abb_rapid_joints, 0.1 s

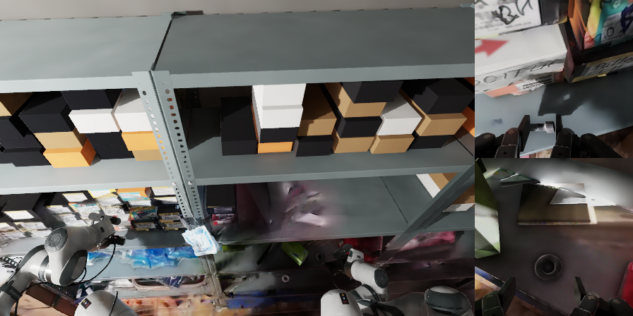R joints 93 -85 -152 -108 -108 187 -5, 446 -487 70, 53 31 -79, 51 -86 0, 72. L joints 150 78 -88 -161 89 128 -2, 355 517 407, 45 -7 -89, -15 -99 0, 34. Camera -104 -34 1430, 69 4 -72, 5 -100 -1
T_ROB_R: MoveAbsJ [93.2,-85.5,-151.9,-108.3,-107.7,186.9,-5.1], vmax, fine, tool0;
T_ROB_R: g_MoveTo 72.1;
T_ROB_L: MoveAbsJ [150.4,78.2,-87.7,-161.0,88.8,128.3,-2.1], vmax, fine, tool0;
T_ROB_L: g_MoveTo 33.8;

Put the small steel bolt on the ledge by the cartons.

T_ROB_R: g_MoveTo 71.6;
T_ROB_L: MoveAbsJ [147.7,78.1,-85.2,-159.6,91.8,129.4,-3.9], vmax, fine, tool0;
T_ROB_L: g_MoveTo 0.0;
